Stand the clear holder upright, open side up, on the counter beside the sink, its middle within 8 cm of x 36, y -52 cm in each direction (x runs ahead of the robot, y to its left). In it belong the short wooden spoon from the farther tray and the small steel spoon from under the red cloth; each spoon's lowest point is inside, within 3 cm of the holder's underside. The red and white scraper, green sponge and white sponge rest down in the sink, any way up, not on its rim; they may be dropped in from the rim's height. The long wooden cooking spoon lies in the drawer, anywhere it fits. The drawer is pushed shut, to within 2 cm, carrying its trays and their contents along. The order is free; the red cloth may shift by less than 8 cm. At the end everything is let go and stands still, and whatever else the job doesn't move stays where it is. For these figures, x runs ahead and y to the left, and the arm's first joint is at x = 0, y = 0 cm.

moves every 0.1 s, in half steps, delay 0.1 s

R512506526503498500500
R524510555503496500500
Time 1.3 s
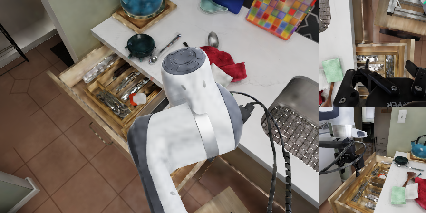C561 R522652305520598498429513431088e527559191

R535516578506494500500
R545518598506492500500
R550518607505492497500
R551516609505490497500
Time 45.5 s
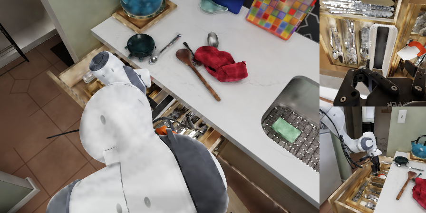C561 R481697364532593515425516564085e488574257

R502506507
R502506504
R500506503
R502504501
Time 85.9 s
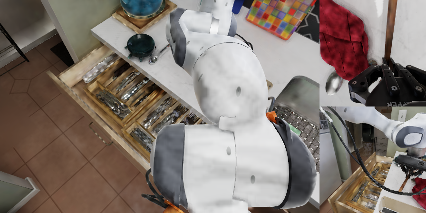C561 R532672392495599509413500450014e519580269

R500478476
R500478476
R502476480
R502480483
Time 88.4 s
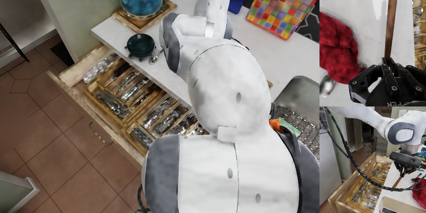C561 R526670382496600507413500450014e517573262

R446490386502496501490
R448492386502496501490
R448494386502496501490
R449502389500496500490
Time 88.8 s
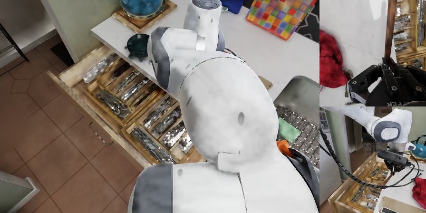C561 R518669369495600507414500448014e514566251

R449508391500496500490
R451512396501496498490
R455528402503494500490
R458540408
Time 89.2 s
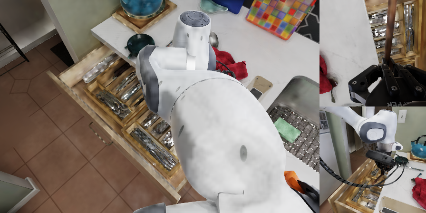C561 R510671356495600506416499446014e513561241

R463550412502496501490
R470564425500496500490
R475574441
R478582452502496501490
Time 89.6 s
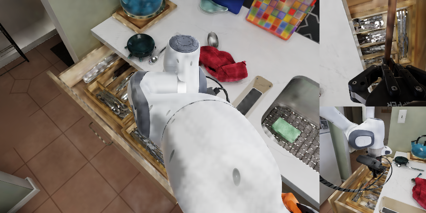C561 R505680345496600506417500444014e512559236

R483588464
R487594475
R489598482500496503490
R489602488
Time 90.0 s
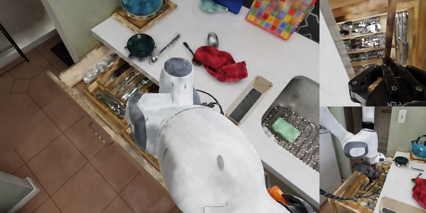C561 R503694339496600507418501442014e511561239

R489600491
R490590494499496504490
R490576496499496504490
R491562498499496504490
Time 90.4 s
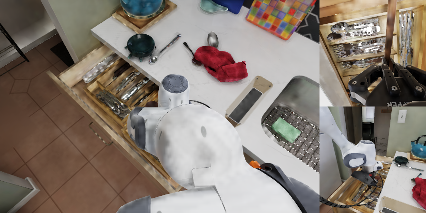C561 R502707338497600507419501441014e510564247

R492548501
R492540501
R492532501
R493522502
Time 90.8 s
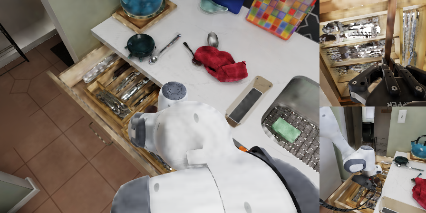C561 R502713337497600507419501441014e510566251

R495520503
R495520503
R495522503
R495524503
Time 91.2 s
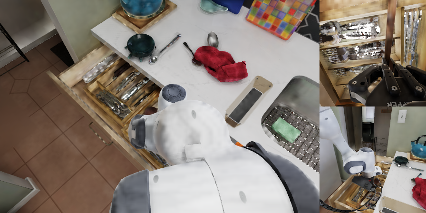C561 R501715337497600507419501441014e509567253

R495520503
R496516505
R496512505
R496508505502498504526
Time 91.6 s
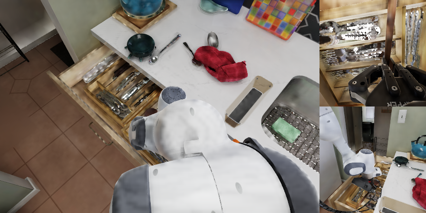C561 R501718337497600507420501441014e509568255

R495506506502498504526
R496506505499498504526
R496506502499498504518
R497506503499500504509
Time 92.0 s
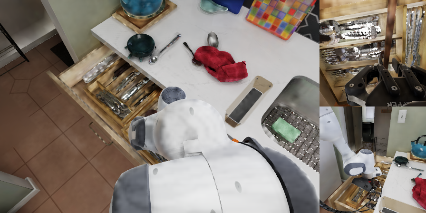C561 R501718337496600507420501440035e509568255

R497506503
R499504504
R502502504
R502500504
